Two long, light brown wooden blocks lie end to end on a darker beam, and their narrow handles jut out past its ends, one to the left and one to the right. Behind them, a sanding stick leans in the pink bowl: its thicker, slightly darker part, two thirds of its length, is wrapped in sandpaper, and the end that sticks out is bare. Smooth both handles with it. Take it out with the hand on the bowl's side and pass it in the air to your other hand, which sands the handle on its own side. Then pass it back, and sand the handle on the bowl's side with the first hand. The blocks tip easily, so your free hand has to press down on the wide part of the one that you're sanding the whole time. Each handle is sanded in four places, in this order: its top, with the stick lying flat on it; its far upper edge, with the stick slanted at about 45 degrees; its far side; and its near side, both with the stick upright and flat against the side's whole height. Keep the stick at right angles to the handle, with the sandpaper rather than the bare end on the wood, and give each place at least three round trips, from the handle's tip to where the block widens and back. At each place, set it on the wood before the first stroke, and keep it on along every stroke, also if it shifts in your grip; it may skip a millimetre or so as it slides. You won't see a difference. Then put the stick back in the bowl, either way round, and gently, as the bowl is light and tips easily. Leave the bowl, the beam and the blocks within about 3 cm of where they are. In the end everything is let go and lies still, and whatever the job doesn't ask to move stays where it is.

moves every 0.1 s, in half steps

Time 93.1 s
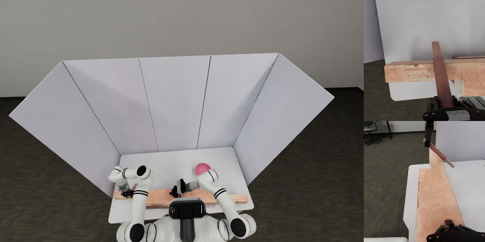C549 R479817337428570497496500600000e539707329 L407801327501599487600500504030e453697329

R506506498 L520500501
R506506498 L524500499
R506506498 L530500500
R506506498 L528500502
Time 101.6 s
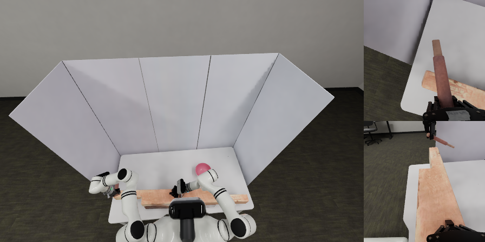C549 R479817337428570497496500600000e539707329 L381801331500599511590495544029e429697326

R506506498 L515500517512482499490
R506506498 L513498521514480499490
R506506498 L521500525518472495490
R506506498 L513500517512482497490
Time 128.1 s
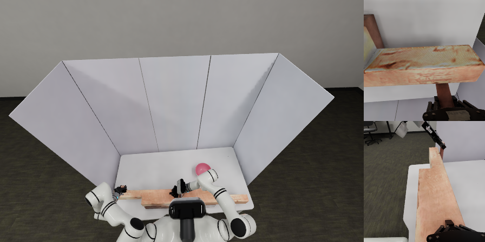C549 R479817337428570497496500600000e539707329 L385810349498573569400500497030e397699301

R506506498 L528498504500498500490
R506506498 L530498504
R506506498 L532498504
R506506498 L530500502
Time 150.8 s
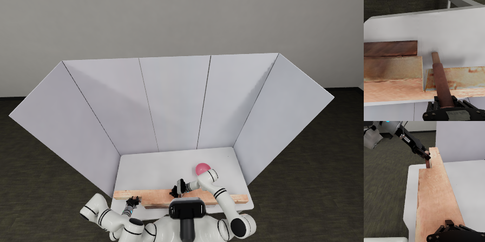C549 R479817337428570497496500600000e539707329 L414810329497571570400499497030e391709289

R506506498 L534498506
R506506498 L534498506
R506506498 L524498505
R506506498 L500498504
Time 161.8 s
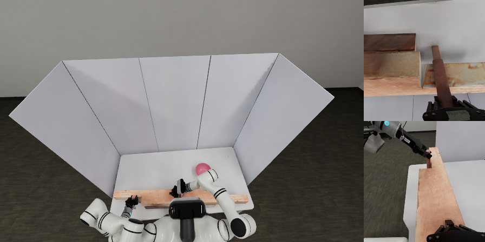C549 R479817337428570497496500600000e539707329 L411810330498563577400501496030e390713284

R506506498 L472502494
R506506498 L472504492500502502490
R506506498 L470504492
R506506498 L464502492
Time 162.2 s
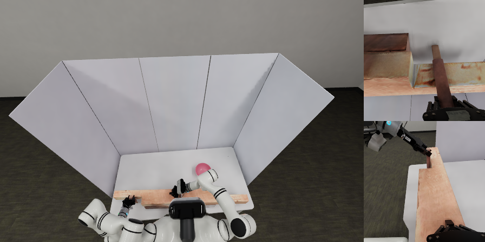C549 R479817337428570497496500600000e539707329 L406809330498563578400501497030e390712284

R506506498 L466502490
R506506498 L464504490
R506506498 L464504490
R506506498 L466504490
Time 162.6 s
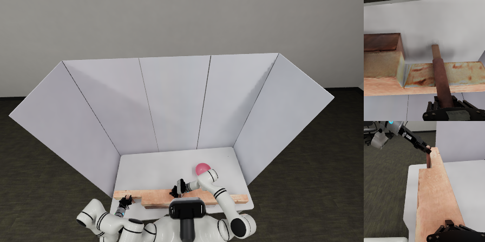C549 R479817337428570497496500600000e539707329 L400809330498562578400501497030e389710283

R506506498 L467504488
R506506498 L475504489
R506506498 L475504489
R506506498 L470506490500498500490
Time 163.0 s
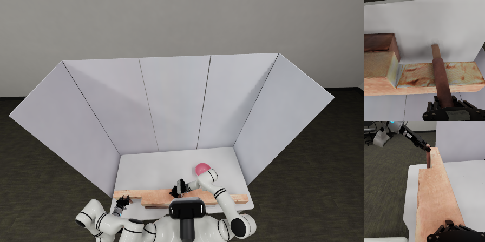C549 R479817337428570497496500600000e539707329 L395809330498562578400501497030e389709282

R506506498 L465506488
R506506498 L469506488
R506506498 L471504488
R506506498 L467504488
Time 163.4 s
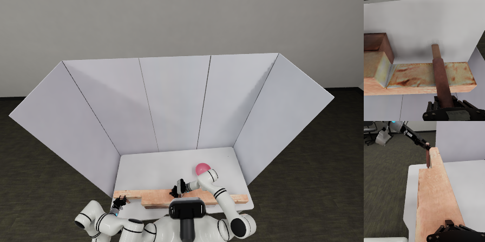C549 R479817337428570497496500600000e539707329 L389809329498561579400501497030e388709281

R506506498 L465504488
R506506498 L465504488
R506506498 L475504489
R506506498 L475504489
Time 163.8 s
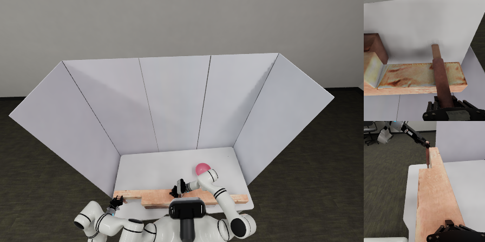C549 R479817337428570497496500600000e539707329 L384809329498561579400501497030e388709281

R506506498 L471506488
R506506498 L465506488498500502490
R506506498 L467506488
R506506498 L471506488
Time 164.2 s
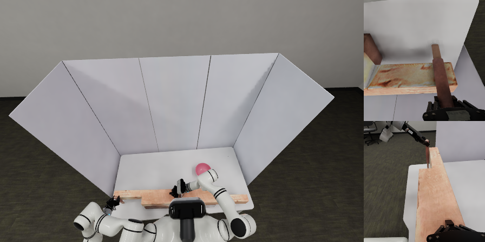C549 R479817337428570497496500600000e539707329 L377809329498561579400501497030e388709279

R506506498 L471506488500500502490
R506506498 L469506488
R506506498 L471506488
R506506498 L481504489
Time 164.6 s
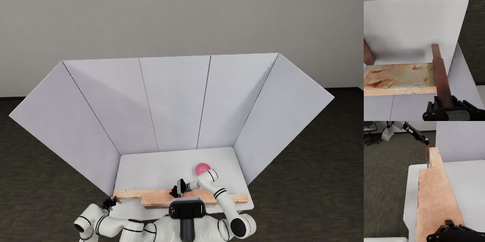C549 R479817337428570497496500600000e539707329 L372809328498560580400500497030e388711278

R506506498 L502504494
R506506498 L518506501500498500490
R506506498 L514504505
R506506498 L516502499
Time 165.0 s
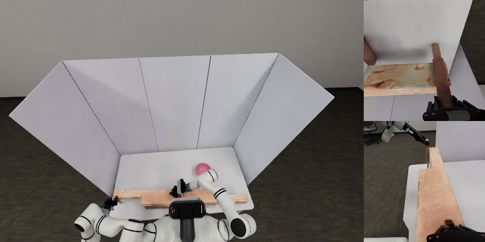C549 R479817337428570497496500600000e539707329 L375810329497560580400500497030e388711279

R506506498 L524502497
R506506498 L524500497
R506506498 L522500497500498500490
R506506498 L522500497
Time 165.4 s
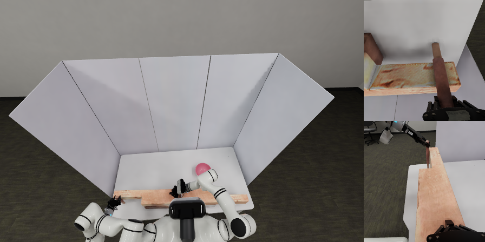C549 R479817337428570497496500600000e539707329 L381809329497559580400500497030e388710279

R506506498 L524502495502500500490
R506506498 L526502495
R506506498 L524504495
R506506498 L522504495
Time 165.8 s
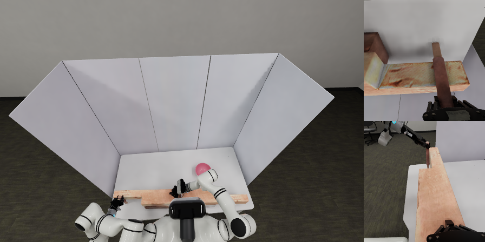C549 R479817337428570497496500600000e539707329 L386809329497558581400499497030e388711279

R506506498 L524504495
R506506498 L528504496
R506506498 L528504496
R506506498 L526504495
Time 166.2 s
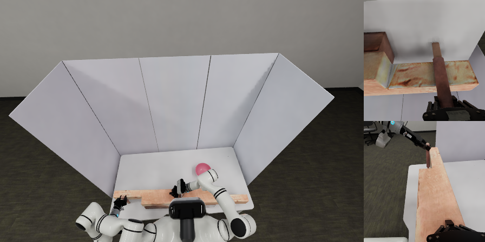C549 R479817337428570497496500600000e539707329 L391809330497558581400499497030e389712280

R506506498 L526504495500498498490
R506506498 L528504496
R506506498 L524504493
R506506498 L522504493
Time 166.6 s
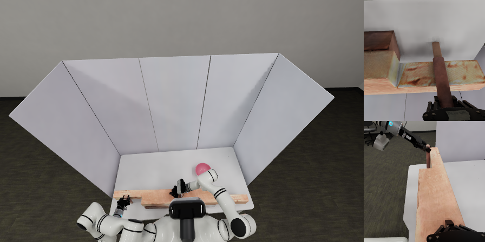C549 R479817337428570497496500600000e539707329 L397809330497557582400500497030e389713280

R506506498 L524504495
R506506498 L528504496
R506506498 L528504496
R506506498 L528504494500500500490
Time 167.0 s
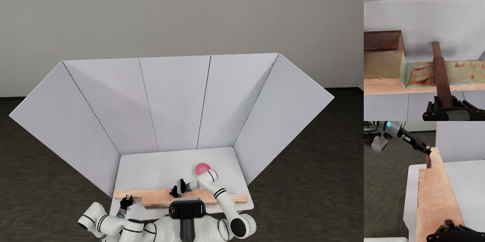C549 R479817337428570497496500600000e539707329 L402809330497558582400500497030e390714281

R506506498 L530504496
R506506498 L530506494
R506506498 L522506493
R506506498 L522506493
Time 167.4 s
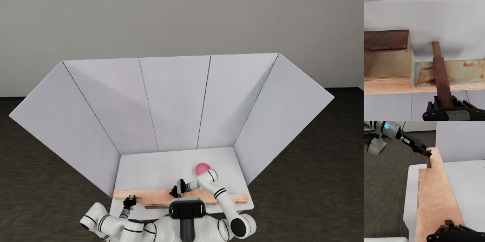C549 R479817337428570497496500600000e539707329 L408809330497557582400499497030e391717281

R506506498 L526504493
R506506498 L530504494
R506506498 L528506494
R506506498 L528506494500498498490
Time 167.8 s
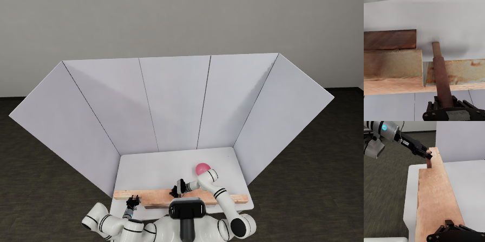C549 R479817337428570497496500600000e539707329 L414809330497556583400499497030e392720281

R506506498 L530506494
R506506498 L532506494
R506506498 L524504493
R506506498 L498504494
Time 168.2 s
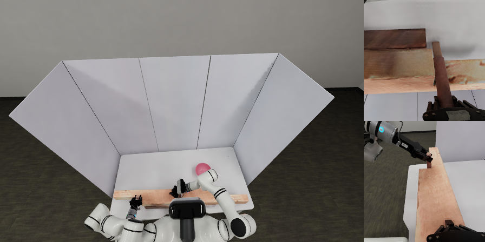C549 R479817337428570497496500600000e539707329 L419809331497556583400501496030e393723281

R506506498 L478506495500500500490
R506506498 L468504492
R506506498 L466504492
R506506498 L466504492
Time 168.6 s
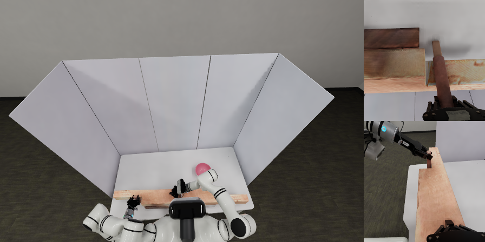C549 R479817337428570497496500600000e539707329 L414809331498555584400501497030e392721280

R506506498 L466504490
R506506498 L466504490
R506506498 L466504490
R506506498 L466504490500500502490
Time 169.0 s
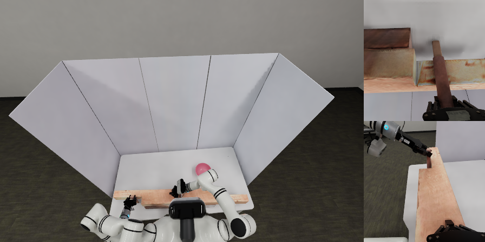C549 R479817337428570497496500600000e539707329 L408809330498555584400501497030e391719280

R506506498 L472506490
R506506498 L472506490
R506506498 L470504490
R506506498 L464504490
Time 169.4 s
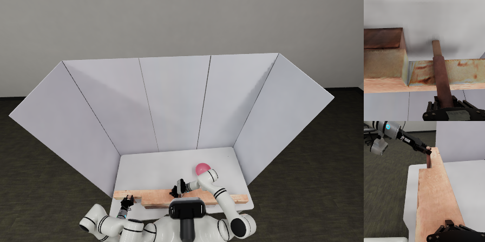C549 R479817337428570497496500600000e539707329 L402809330498554584400501497030e390718279

R506506498 L466504490
R506506498 L467504488
R506506498 L467506488
R506506498 L467506488
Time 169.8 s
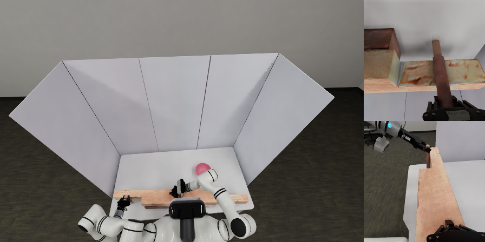C549 R479817337428570497496500600000e539707329 L396809330498554584400501497030e390716278

R506506498 L472504490
R506506498 L472504490
R506506498 L468506490
R506506498 L465506488500500502490
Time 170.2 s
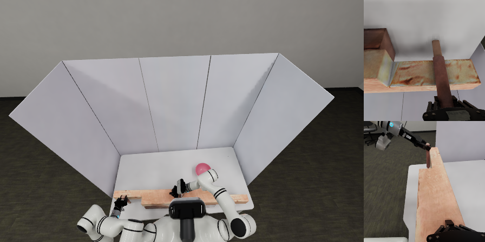C549 R479817337428570497496500600000e539707329 L392809330498554584400501497030e389715278

R506506498 L467504488
R506506498 L471506488
R506506498 L470506490
R506506498 L469506488
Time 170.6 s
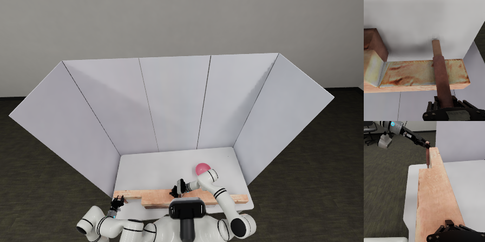C549 R479817337428570497496500600000e539707329 L385809329498553585400500497030e389716276

R506506498 L475506489
R506506498 L473506488
R506506498 L469506488
R506506498 L469506488
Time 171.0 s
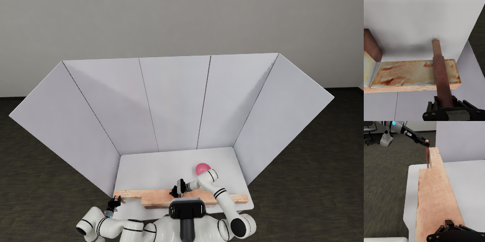C549 R479817337428570497496500600000e539707329 L379809329497552585400500497030e389716276

R506506498 L471506488498500500490
R506506498 L471508488
R506506498 L469508488500498502490
R506506498 L471506488
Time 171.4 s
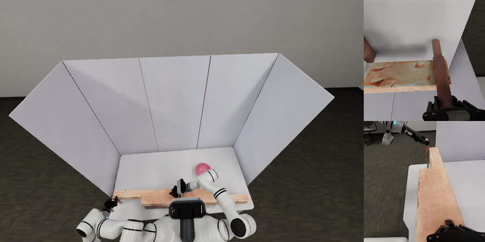C549 R479817337428570497496500600000e539707329 L374809329497552585400500497030e389717274

R506506498 L477506489
R506506498 L498504498
R506506498 L518506503500500500490
R506506498 L514504505
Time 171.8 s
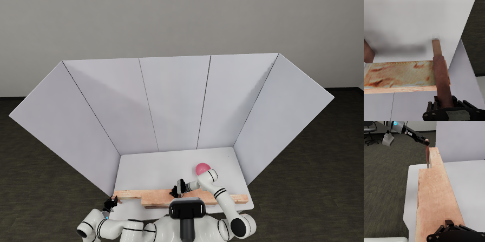C549 R479817337428570497496500600000e539707329 L374809329497551586400500497030e389718274

R506506498 L516502501
R506506498 L526502499
R506506498 L526500497
R506506498 L522500497
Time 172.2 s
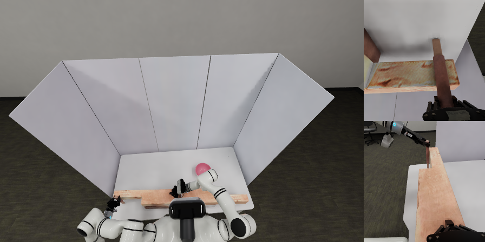C549 R479817337428570497496500600000e539707329 L379809329497551586400500497030e390718275

R506506498 L522500497502500500490
R506506498 L524500497
R506506498 L528502496
R506506498 L522504495
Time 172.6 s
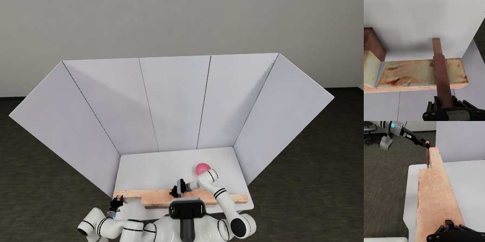C549 R479817337428570497496500600000e539707329 L385809330498550587400500497030e390718275

R506506498 L520504495
R506506498 L524504497
R506506498 L528504498
R506506498 L528504496
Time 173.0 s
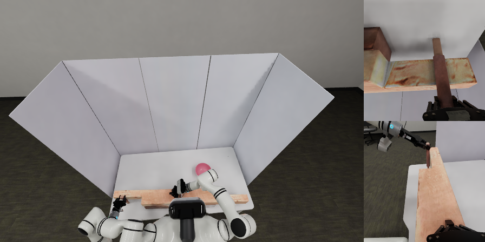C549 R479817337428570497496500600000e539707329 L390809330498550587400499497030e390719276

R506506498 L528504496500498500490
R506506498 L528504496
R506506498 L528504496
R506506498 L522504495
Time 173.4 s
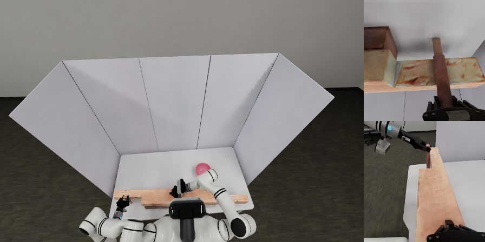C549 R479817337428570497496500600000e539707329 L396809330497549587400499497030e390720276

R506506498 L522504495
R506506498 L526504495
R506506498 L528504496500500498490
R506506498 L528504496
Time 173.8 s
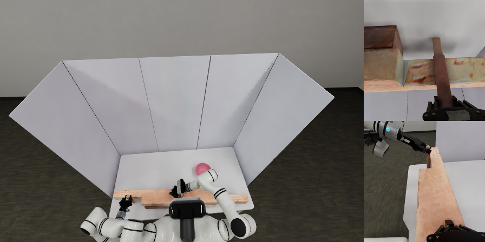C549 R479817337428570497496500600000e539707329 L401809330497548588400499497030e391721276

R506506498 L528506494
R506506498 L530506494
R506506498 L528504494
R506506498 L522504495
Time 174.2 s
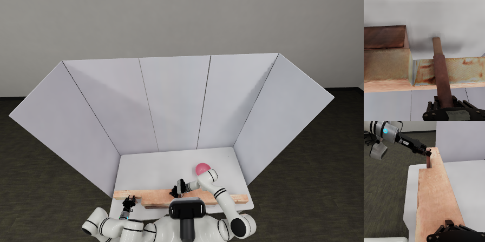C549 R479817337428570497496500600000e539707329 L407809330497548588400500497030e392723276

R506506498 L522504495
R506506498 L526504495
R506506498 L530506496500498498490
R506506498 L530506496
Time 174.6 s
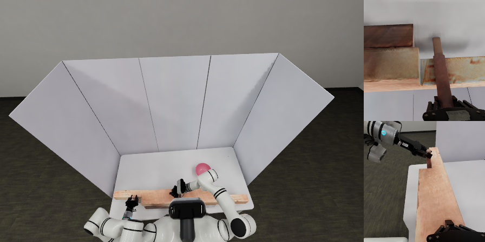C549 R479817337428570497496500600000e539707329 L411809331497548588400499497030e393725276

R506506498 L532506494
R506506498 L530506494
R506506498 L528506494
R506506498 L522504493
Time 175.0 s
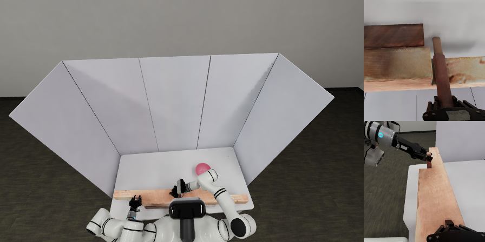C549 R479817337428570497496500600000e539707329 L418809331497547588400500497030e395728276

R506506498 L498504494500500500490
R506506498 L478506495
R506506498 L482506493
R506506498 L480504493
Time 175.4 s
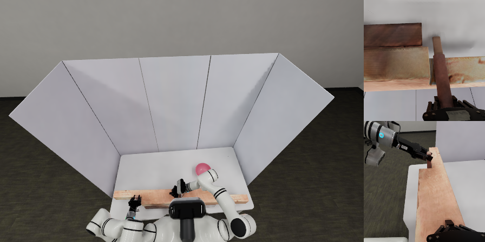C549 R479817337428570497496500600000e539707329 L416809331497546589400500497030e394728276

R506506498 L472504492
R506506498 L466504492
R506506498 L466504490
R506506498 L468506490500500500490
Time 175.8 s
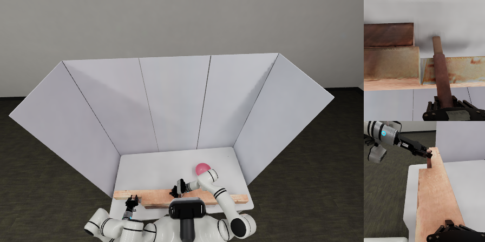C549 R479817337428570497496500600000e539707329 L411809331497546589400500497030e393726276

R506506498 L466506490
R506506498 L468506490
R506506498 L474504491
R506506498 L472504490
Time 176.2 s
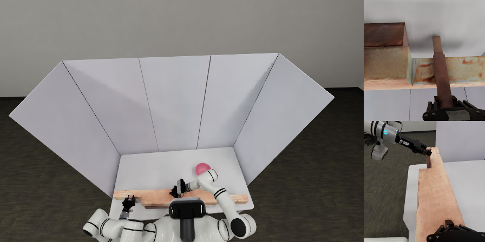C549 R479817337428570497496500600000e539707329 L405809330497545589400501496030e392725275

R506506498 L470506490
R506506498 L466506490
R506506498 L468506490
R506506498 L466506490
